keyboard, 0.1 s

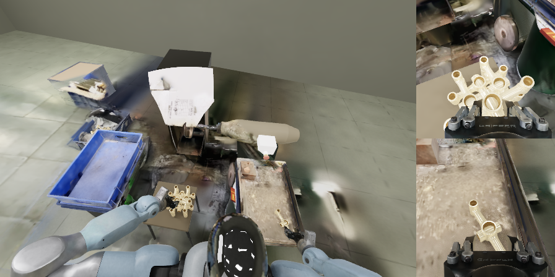R 524 1100 289, 11 77 63, 98 0 -17, 53. L -156 1026 416, 29 85 45, 84 1 -55, 35. Camera 1656, 3 74 67, 100 -3 0

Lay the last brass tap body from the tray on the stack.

L> f7 x35
